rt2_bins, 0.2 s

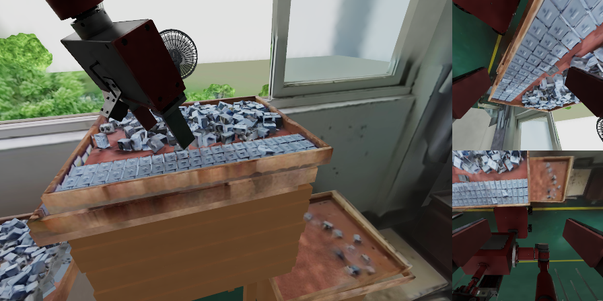R 392 -275 261, 0 0 -100, 0 -100 0, 92. L 406 17 84, 23 -33 -92, 82 57 0, 92. Base. Head -14 30. Camera 85 -11 215, 85 -18 -49, -22 -98 -2

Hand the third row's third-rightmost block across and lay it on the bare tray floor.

0 128 128 128 128 128 128 1 128 128 128 128 128 128 1 136 129 128 128 128
